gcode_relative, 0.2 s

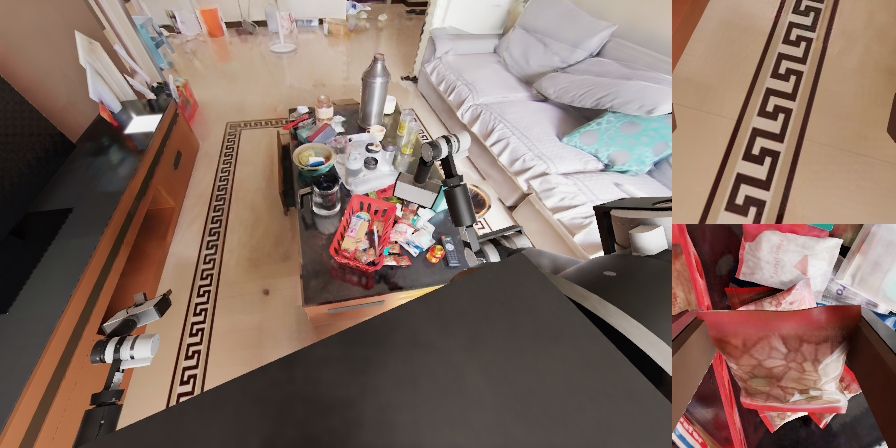R 530 -497 181, 4 -11 -99, -77 -63 4, 44. L 616 470 32, 72 1 -69, 3 -100 1, 74. Base. Head -23 54. Camera 133 -27 867, 53 -22 -82, -38 -93 1

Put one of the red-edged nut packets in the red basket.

T1 G91 G1 X43.6 Y33.4 Z-4.5 A0.8 B-0.4 C2.5 S37.7
